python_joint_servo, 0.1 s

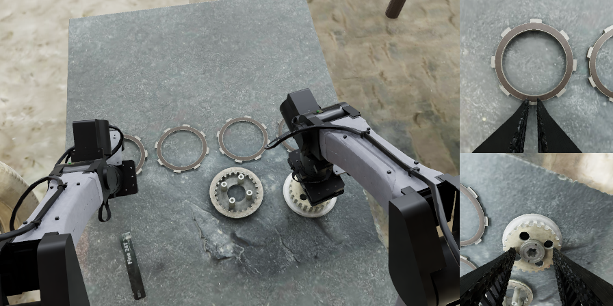R joints 10 109 75 -57 8 87, 338 -186 40, 1 -14 -99, -98 -21 2, 59. L joints -2 111 68 -23 -1 -1, 432 204 16, 40 -1 -92, -4 -100 0, 15. Camera 58 34 808, 44 -8 -89, -17 -98 0
right.servo_j([0.176, 1.897, 1.317, -0.996, 0.143, 1.522])
right.gripper.move(0.059)
left.servo_j([-0.034, 1.939, 1.185, -0.399, -0.012, -0.009])
left.gripper.move(0.015)

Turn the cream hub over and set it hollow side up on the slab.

right.servo_j([0.177, 1.902, 1.312, -0.983, 0.143, 1.516])
right.gripper.move(0.022)
left.gripper.move(0.029)
